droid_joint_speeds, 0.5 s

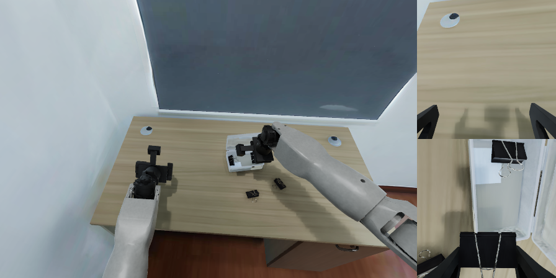R joints -37 -30 52 78 38 -28 68, 654 -142 116, 24 7 -97, 97 9 24, 49. L joints -5 8 -1 -97 0 40 0, 607 272 125, 80 6 -60, -2 -99 -13, 89. Torso joints -205. Base. Camera 158 62 841, 63 0 -77, 0 -100 0

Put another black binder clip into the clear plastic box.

[-0.04, 0.12, 0.02, -0.10, 0.03, 0.00, -0.08, 0.57, 0.00, 0.00, 0.00, 0.00, 0.00, 0.00, 0.00, 0.01, 0.000, 0.000, 0.000, 0.000]
